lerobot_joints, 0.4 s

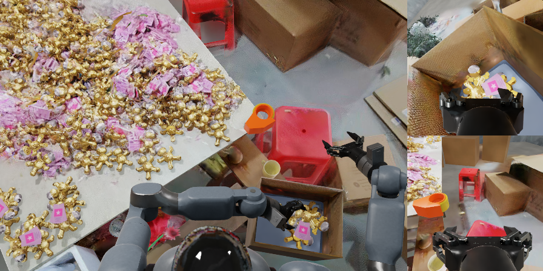R joints -67 40 49 90 26 -36 -41, 537 -468 395, 75 28 -60, 35 -94 0, 103. L joints 16 -87 60 -88 7 25 35, 240 -346 264, -6 -71 -70, -73 51 -46, 83. Camera 35 4 1595, 38 2 -92, 3 -100 -2
{"right_j1.pos": -66.7, "right_j2.pos": 40.1, "right_j3.pos": 48.5, "right_j4.pos": 90.3, "right_j5.pos": 26.5, "right_j6.pos": -35.6, "right_j7.pos": -40.9, "right_grip.pos": 100, "left_j1.pos": 15.5, "left_j2.pos": -87.5, "left_j3.pos": 60.1, "left_j4.pos": -87.6, "left_j5.pos": 7.3, "left_j6.pos": 24.8, "left_j7.pos": 34.6, "left_grip.pos": 80}

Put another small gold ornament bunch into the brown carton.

{"right_j1.pos": -66.7, "right_j2.pos": 40.1, "right_j3.pos": 48.5, "right_j4.pos": 90.3, "right_j5.pos": 26.5, "right_j6.pos": -35.6, "right_j7.pos": -40.9, "right_grip.pos": 100, "left_j1.pos": 7.7, "left_j2.pos": -83.5, "left_j3.pos": 64.6, "left_j4.pos": -98.4, "left_j5.pos": 15.8, "left_j6.pos": 22.8, "left_j7.pos": 34.7, "left_grip.pos": 80}
